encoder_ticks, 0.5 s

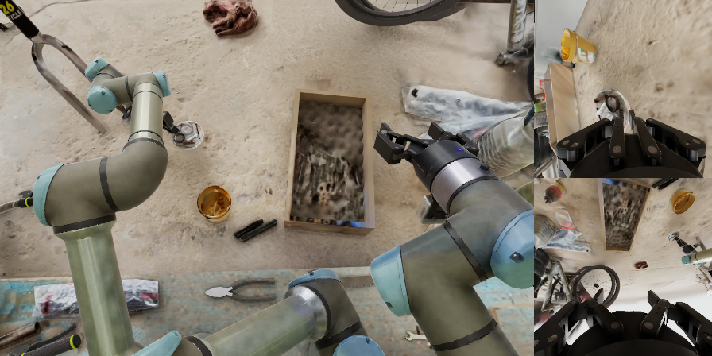R joints 22 -138 120 -101 -39 -50, 402 -252 618, 83 2 -56, 1 100 6, 88. L joints 100 -22 45 -89 -122 42, 739 299 71, -25 -57 -78, 32 71 -63, 14. Camera 102 27 1140, 38 -4 -92, -6 -100 3
2302,475,3416,899,1603,1477,88,3189,1796,2565,1033,660,2522,14

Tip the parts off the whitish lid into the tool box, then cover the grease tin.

2302,475,3416,899,1603,1477,88,3109,1699,2707,938,615,2442,0
